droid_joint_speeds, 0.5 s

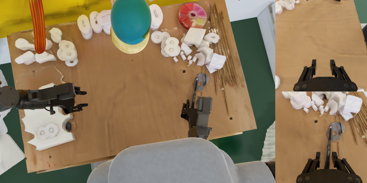R joints -45 10 -21 -103 14 3 -32, 223 -184 46, 72 -15 -67, -21 -98 0, 27. L joints -52 67 100 -90 -34 -16 -40, 285 180 133, -3 -74 -67, -100 4 0, 32. Camera 108 30 1248, 15 -2 -99, -16 -99 0

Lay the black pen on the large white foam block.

[0.00, 0.02, 0.02, 0.01, 0.02, -0.02, 0.02, 0.61, 0.00, 0.00, 0.00, 0.00, 0.00, 0.00, 0.00, 0.56]
